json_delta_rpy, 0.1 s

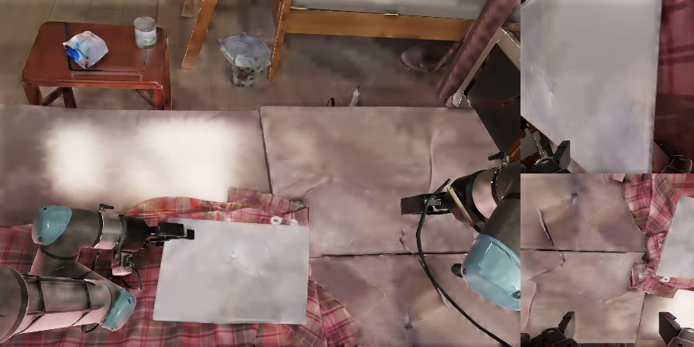R 376 -422 417, 47 1 -88, -3 100 0, 87. L 500 17 106, 19 -81 -55, 22 58 -78, 87. Camera -7 1 993, 62 -17 -77, -10 -99 13

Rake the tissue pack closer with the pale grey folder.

{"left": {"position": {"x": 0.4, "y": 2.1, "z": 4.7}, "rotation": {"roll": -0.4, "pitch": 0.0, "yaw": 0.0}, "grip": 0.84}}
